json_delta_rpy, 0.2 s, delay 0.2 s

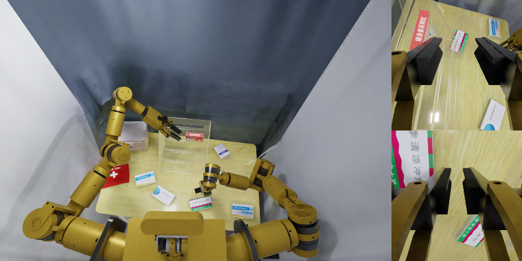R 303 -106 88, 23 5 -97, 93 28 23, 14. L 527 34 358, -18 -72 -67, -97 1 25, 39. Camera -111 -49 1466, 52 -1 -86, 1 -100 2

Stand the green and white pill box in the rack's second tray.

{"right": {"grip": 0.07}, "left": {"grip": 0.44}}
